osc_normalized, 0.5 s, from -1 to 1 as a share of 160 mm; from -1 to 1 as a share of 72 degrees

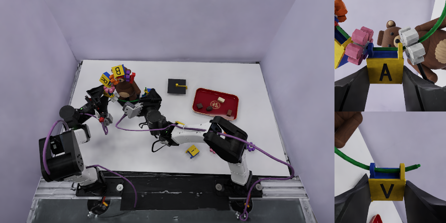R 366 86 203, 93 36 -1, 15 -37 92, 42. L 370 282 221, 67 -74 7, -11 -19 -97, 43. Camera -172 12 949, 52 0 -86, -1 -100 0

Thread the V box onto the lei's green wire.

[-0.009, 0.019, -0.017, 0.019, 0.002, 0.000, -0.28, -0.003, -0.003, 0.002, -0.003, 0.004, -0.001, 1.00]
